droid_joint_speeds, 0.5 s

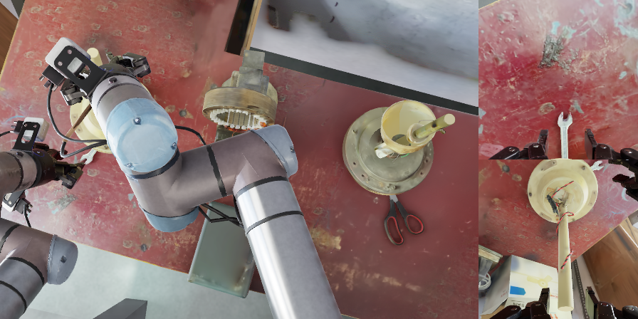R joints 114 -71 86 -149 -76 1, 621 192 351, 52 49 -70, -55 82 17, 43. L joints 79 -84 133 -155 -95 18, 485 320 78, 27 -15 -95, 49 87 0, 44. Camera 374 -78 1058, 16 2 -99, 11 -99 0

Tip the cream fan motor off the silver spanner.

[0.01, 0.04, -0.03, -0.01, 0.00, 0.00, 0.96, 0.00, 0.00, 0.00, 0.00, 0.00, 0.00, 0.49]
